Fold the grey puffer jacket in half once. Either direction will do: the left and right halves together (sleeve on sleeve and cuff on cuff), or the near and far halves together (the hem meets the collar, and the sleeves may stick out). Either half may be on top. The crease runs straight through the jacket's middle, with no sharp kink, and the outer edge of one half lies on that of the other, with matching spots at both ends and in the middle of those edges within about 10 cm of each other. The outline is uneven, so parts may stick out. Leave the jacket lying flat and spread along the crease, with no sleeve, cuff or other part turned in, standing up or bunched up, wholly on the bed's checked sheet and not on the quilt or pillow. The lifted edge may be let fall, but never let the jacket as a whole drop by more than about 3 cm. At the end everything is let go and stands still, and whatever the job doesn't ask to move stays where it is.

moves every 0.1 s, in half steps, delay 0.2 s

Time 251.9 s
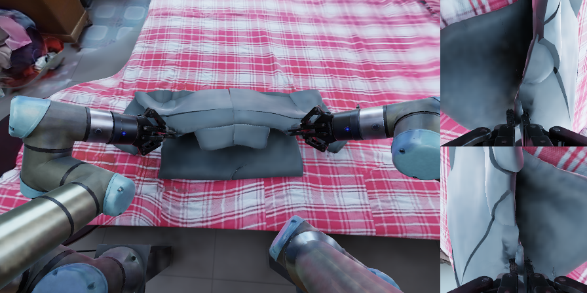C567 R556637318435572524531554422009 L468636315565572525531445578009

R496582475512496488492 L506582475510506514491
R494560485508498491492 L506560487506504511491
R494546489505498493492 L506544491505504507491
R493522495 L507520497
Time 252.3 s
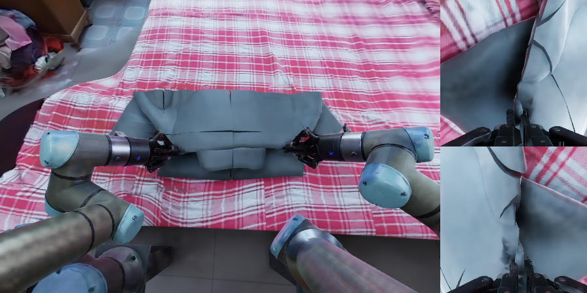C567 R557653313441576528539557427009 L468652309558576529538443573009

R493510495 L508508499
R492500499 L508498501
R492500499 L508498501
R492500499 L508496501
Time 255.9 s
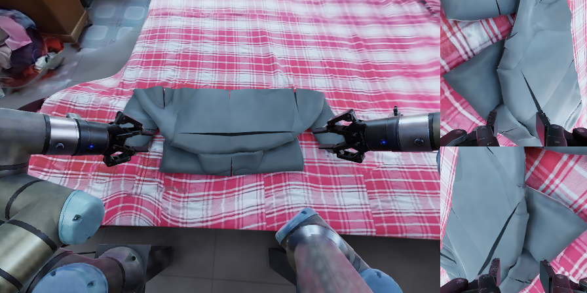C567 R572621312442576528540557428045 L452620309557576529540443571045

R508488503 L496490501
hold
hold
hold
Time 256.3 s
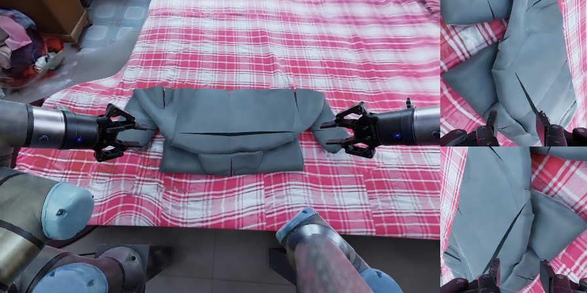C567 R573618312442576528540557428045 L451617309557576529540443571045

hold
hold
hold
hold
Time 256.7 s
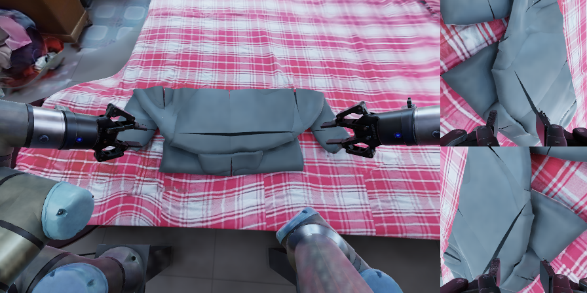C567 R574618312442576528540557428045 L451617309557576529540443572045

hold
hold
hold
hold
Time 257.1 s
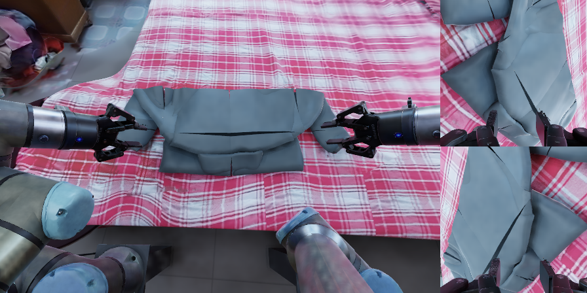C567 R574618312442576528540557428045 L451617309557576529540443571045

hold
hold
hold
hold
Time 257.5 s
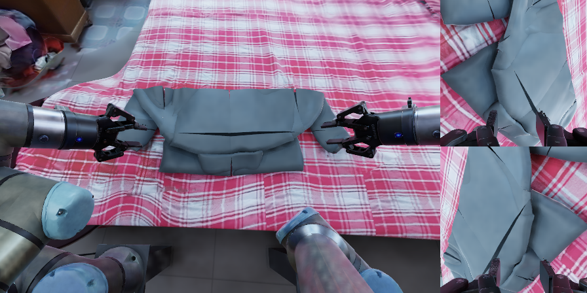C567 R574618312442576528540557428045 L451617309557576529540443571045

done
